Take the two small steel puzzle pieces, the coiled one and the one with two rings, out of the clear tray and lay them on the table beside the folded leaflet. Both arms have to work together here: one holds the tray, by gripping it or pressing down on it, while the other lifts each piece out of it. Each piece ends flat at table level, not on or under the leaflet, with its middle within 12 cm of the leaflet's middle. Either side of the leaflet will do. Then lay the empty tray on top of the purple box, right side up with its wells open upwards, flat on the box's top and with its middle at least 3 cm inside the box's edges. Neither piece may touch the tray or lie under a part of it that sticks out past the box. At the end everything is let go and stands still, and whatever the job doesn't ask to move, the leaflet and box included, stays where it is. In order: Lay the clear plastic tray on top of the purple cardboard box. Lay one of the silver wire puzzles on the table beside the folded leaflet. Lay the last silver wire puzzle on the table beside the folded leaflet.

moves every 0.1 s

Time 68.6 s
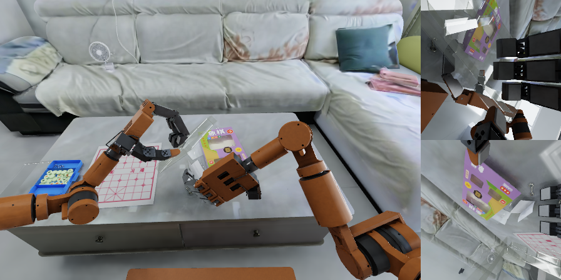C543 R519649365527529592595509470114e583625284 L479606352567571477529504596015e356594289 E500541

R503505500499502506500
R502506500498502506500
R502506500498501505500 Le499508495
R502505500499501505500 Le499508495
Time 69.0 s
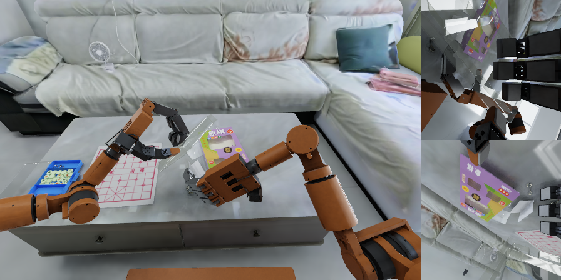C543 R520652365526534590593515467114e586627282 L479606352567571477529504596015e356596288 E500541

R502505499499501504500
R501505499498501504500
R500503500499501503500
R501503500499501502500e507502500
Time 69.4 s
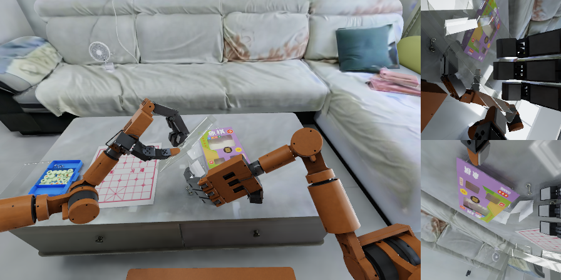C543 R520653365526537589592520466114e587629281 L479606352567571477529504596015e356596288 E500541

R501504500499500502500e508502500
R501503501500500503500
R500503500
R501503500499500502500
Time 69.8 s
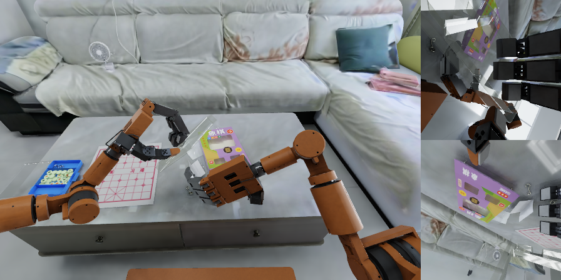C543 R520654365525538589591522465114e589629280 L479606352567571477529504596015e356597288 E500541

R501502500499500503500
R501503500 Le500505496
R500503500499501502500 Le500506496
R500503500
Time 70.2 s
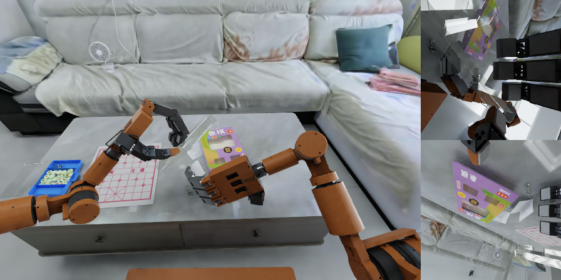C543 R521655365524540589590525464114e590630279 L479606352567571477529504596015e356598287 E500541

R500503500499500502500
R501502500499500503500
R501502500
R501503500499500502500
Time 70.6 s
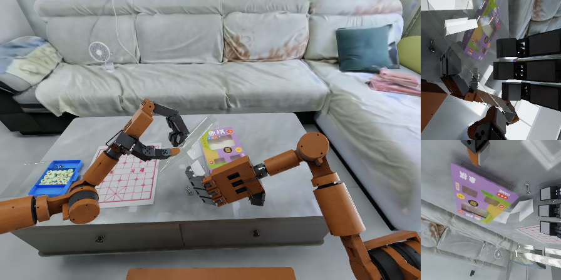C543 R521656365523542588589527464114e590630279 L479606352567571477529504596015e356598287 E500541

hold
hold
hold
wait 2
R502496498 L502501504500499502500
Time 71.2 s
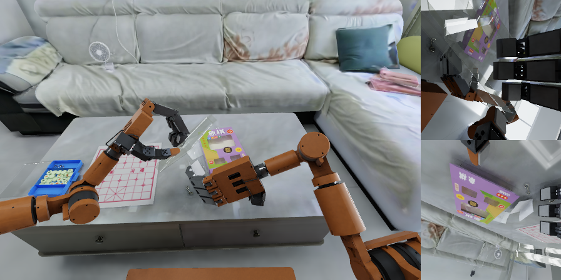C543 R521656365522542588589528464114e591631279 L479606352566571477529504596015e356598287 E500541

R503491497 L505503507501499504500
R510486494 L509505512502498507500
R516483492 L511505516503497509500
R530485492 L514507520504496511500
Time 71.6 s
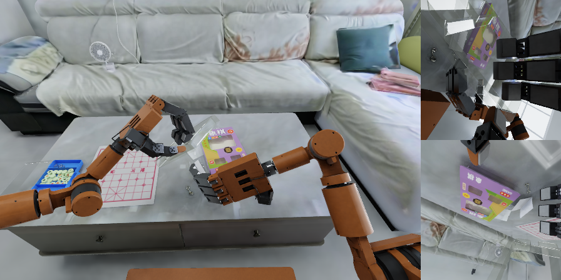C543 R527650362522542588589529464114e594631278 L483608358558579482524504597015e358597290 E500541

R542488491 L517508524505495513500
R550492492 L519509524505496513500
R553496493e540504493 L520510524505496513500e520506509
R554496492e543502493 L524515523504496513500e525512508
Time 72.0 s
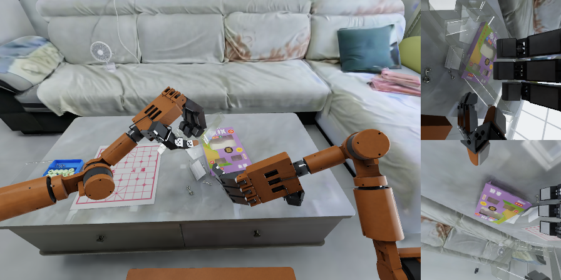C542 R545643362523542588588529463114e603629278 L488609373542591492518500598015e362594300 E500541

R555495492 L527521522504496513500
R555495493 L531527520504496513500
R554495492 L534529519504496512500
R554495492 L536530518504496512500
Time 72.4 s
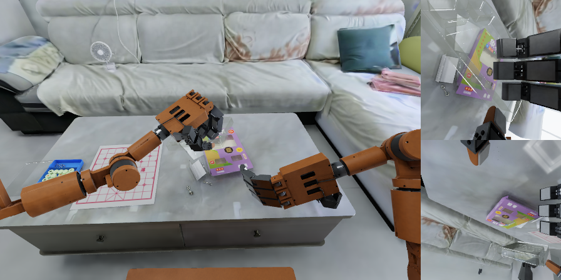C542 R568641358524542587588528463114e617628275 L501621382522597502512495599015e378599304 E500541

R554495492e541493490 L536531518504496512500
R547495493e538492490 L536531517504496512500
R541496494 L536531518505496513500
R528497496 L535530517504496512500
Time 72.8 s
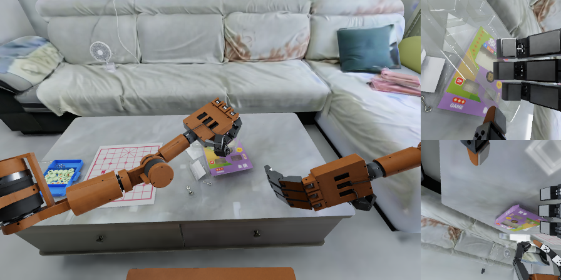C542 R587639355524542587588528462114e630625272 L516635391503600509506491599015e399601305 E500541

R519498497 L534528517504496512500
R510499499 L527525514503497509500
L520521510503498506500
L510519508502499503500
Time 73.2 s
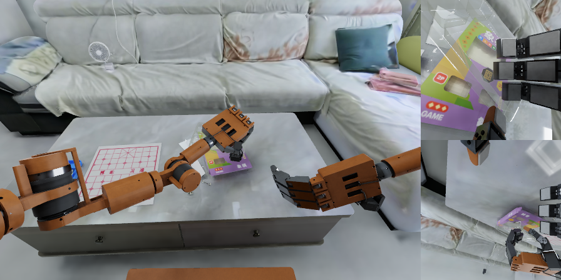C543 R594642352523542588589528463114e636628270 L528650393491599512502488599015e424600299 E500541

L504516504
L501512503
L500511504
L501508502
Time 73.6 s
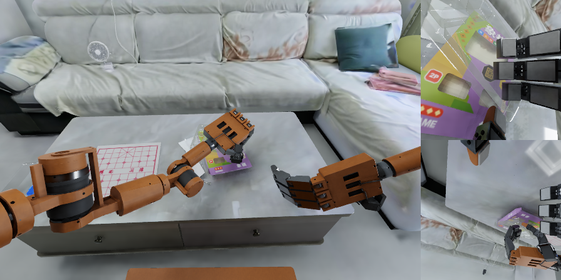C543 R594641352522543588589528464114e636628270 L528654394490599513502487599015e432598298 E500541

Re502502498 L501507501e515502493
Re502499497 L500504500e512500493
L501501500
Le505499497
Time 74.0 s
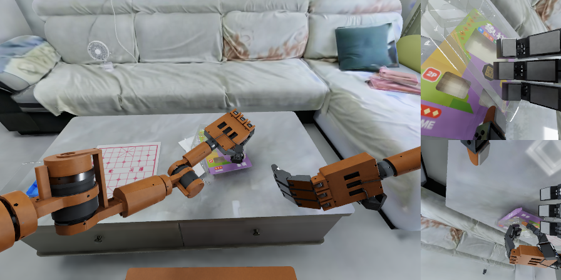C543 R593639356520542588590528466114e638626275 L527652397490599513500487599015e436595296 E500541

hold
hold
hold
hold
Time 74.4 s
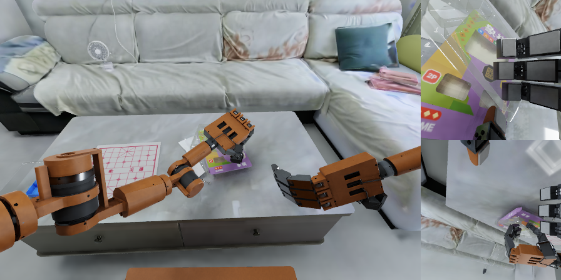C543 R593638356520542588590528466114e638625275 L527652397490599514500486599015e436595296 E500541

L500500500500500501524
L500500500500500501524
L500501499500500500505
hold
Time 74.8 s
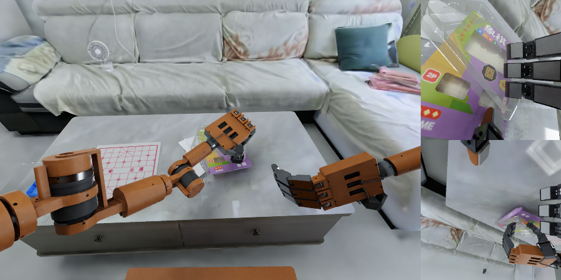C543 R593638356520542588590528466114e638625275 L527652397489598514500486599038e435596297 E500541

hold
hold
hold
hold
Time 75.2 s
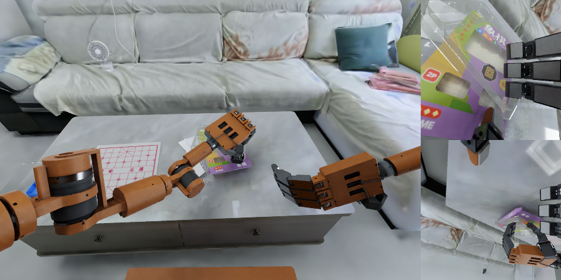C543 R593638356520542588590528466114e638625275 L527652397489598514500486599038e435596297 E500541

hold
hold
hold
L500497501
L500493500
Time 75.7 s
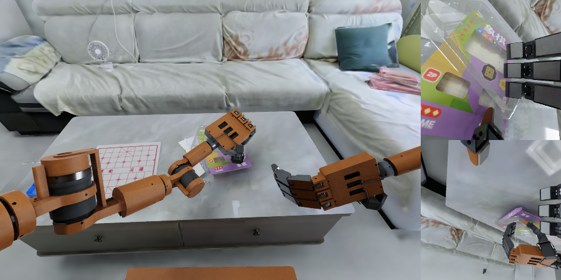C543 R593638356520542588590528466114e638625275 L528651396489598514500486599038e433596297 E500541

L499488500
L499484501
L496480500499500499500
L492478499
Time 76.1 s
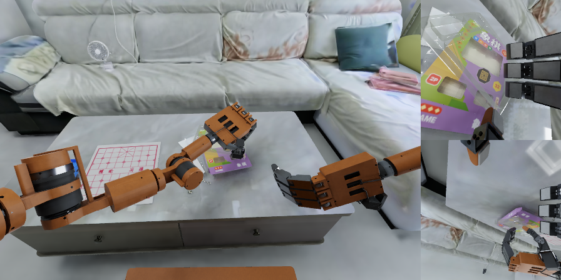C543 R593638356520542588590528466114e638625275 L527643397489598514500486599038e424599299 E500541

L476483496
L464490492
L450496491
L443499489
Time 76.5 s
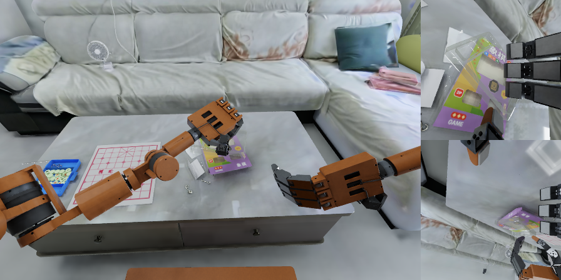C543 R593638356520542588590528466114e638625275 L510638393490599514500486599038e405610294 E500541

L440501488
L441501488
L441500489
L440499489
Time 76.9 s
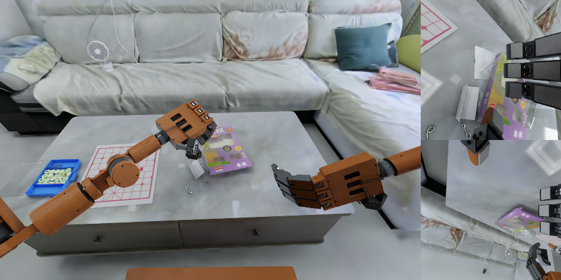C543 R593638356520542588590528466114e638625275 L485637387490599513500486599038e383615286 E500541

L440499489
L441499489
L441497490
L440496490e444449493
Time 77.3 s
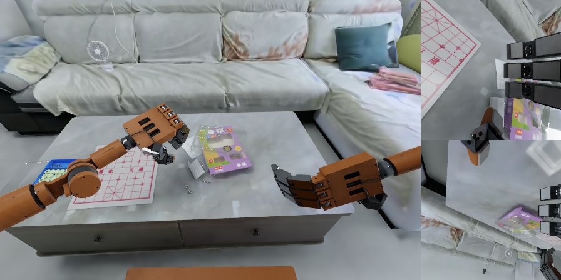C543 R593638356520542588590528466114e638625275 L461637380490599512500488599038e358602282 E500541

L446496492e457457491
L454496494
L468498496
L479498497
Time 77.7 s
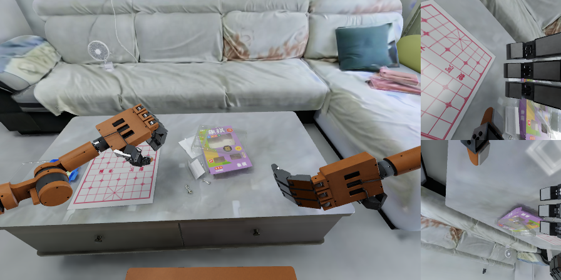C543 R593638356520542588590528466114e638625275 L444636377490599513500487599038e345589278 E500541

L490499499
hold
hold
hold
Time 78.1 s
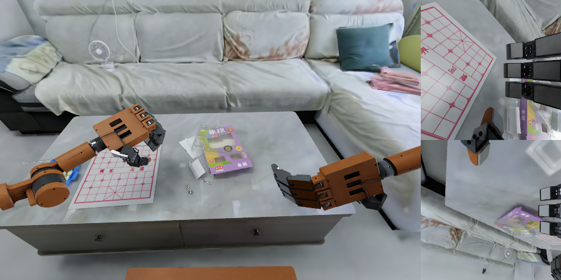C543 R593638356520542588590528466114e638625275 L443635377490599513500487599038e344588277 E500541

hold
hold
hold
hold
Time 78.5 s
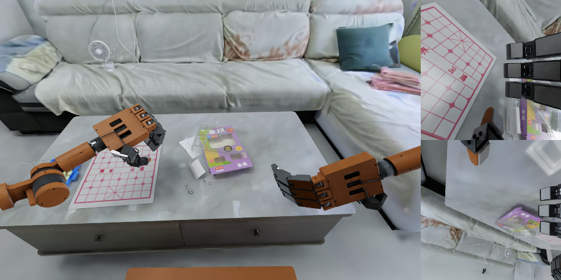C543 R593638356520542588590528466114e638625275 L443635377490599513500487599038e344588277 E500541

hold
hold
hold
hold
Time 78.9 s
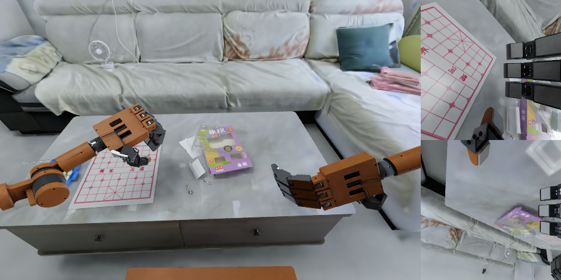C543 R593638356520542588590528466114e638625275 L443635377490599513500487599038e344588277 E500541

hold
hold
hold
hold
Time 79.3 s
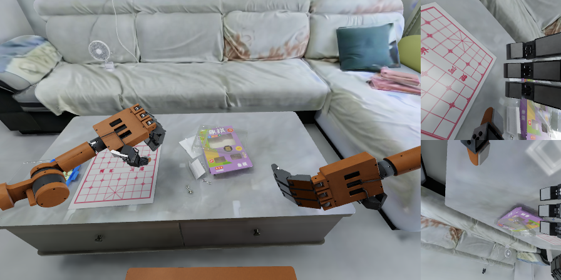C543 R593638356520542588590528466114e638625275 L443635377490599513500487599038e344588277 E500541

done
